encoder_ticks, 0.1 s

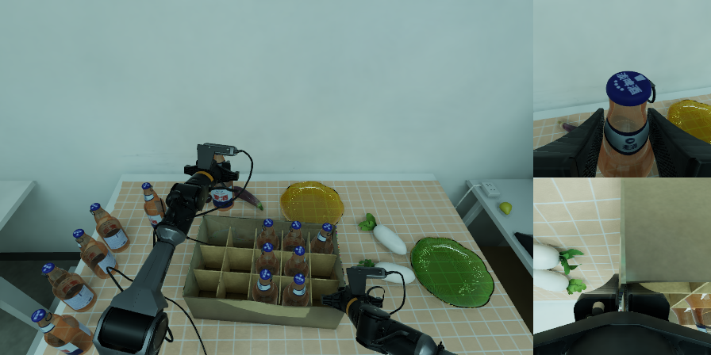R joints 48 74 -41 -46 43 81, 270 -159 148, 63 -4 -77, 6 100 0, 4. L joints -11 103 -105 0 28 -1, 555 184 351, 91 -16 -39, -17 -98 -1, 41. Camera -51 59 905, 70 -1 -71, -1 -100 1
2589,2895,1578,1525,2539,2974,4,1925,3225,855,2046,2372,2041,41

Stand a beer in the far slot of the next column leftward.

2589,2895,1578,1525,2539,2974,0,1856,3080,1005,2039,2328,2048,0
